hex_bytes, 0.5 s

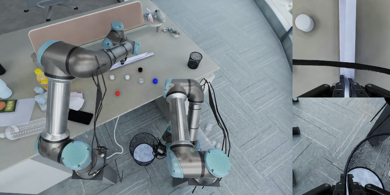R 106 1375 303, -33 87 -38, -86 -10 51, 8. L -165 929 887, -1 100 -1, -44 0 90, 9. Camera 1708, 2 85 53, 100 -2 0

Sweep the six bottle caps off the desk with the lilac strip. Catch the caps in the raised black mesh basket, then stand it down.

9A0B0D17F7777E28F4FF797E6D3821803806863FF7
